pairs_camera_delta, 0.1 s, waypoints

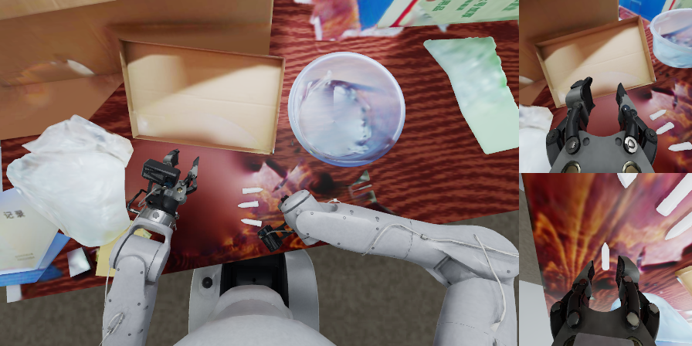R 98 115 802, -2 9 100, -61 -79 6, 39. L -180 -37 642, 27 -87 42, 93 34 10, 38. Camera 850, 1 -10 -99

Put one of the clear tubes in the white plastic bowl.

R: position x=-1 y=+4 z=+26 rotation rx=-0.5 ry=+0.1 rz=-0.2 grip=-1 | L: position x=+0 y=+0 z=+0 grip=-1
